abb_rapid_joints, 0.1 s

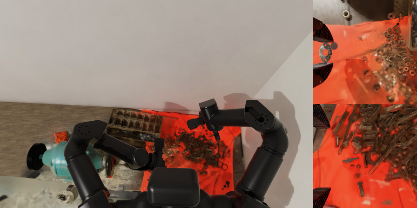R joints -122 -31 147 -111 -43 49 46, 413 -310 91, -7 -34 -94, 99 13 -12, 105. L joints -95 30 -123 -140 160 -14 69, 204 42 66, 0 0 -100, -15 -99 0, 39. Camera 16 56 1249, 45 -2 -89, -5 -100 0
T_ROB_R: MoveAbsJ [-122.4,-30.8,147.2,-111.5,-42.8,49.3,45.6], vmax, fine, tool0;
T_ROB_R: g_MoveTo 105.2;
T_ROB_L: MoveAbsJ [-95.3,30.4,-123.0,-139.7,159.6,-14.2,69.2], vmax, fine, tool0;
T_ROB_L: g_MoveTo 39.4;

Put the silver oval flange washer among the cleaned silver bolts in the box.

T_ROB_R: g_MoveTo 105.0;
T_ROB_L: MoveAbsJ [-97.7,32.0,-122.3,-134.4,161.9,-5.8,67.5], vmax, fine, tool0;
T_ROB_L: g_MoveTo 0.0;
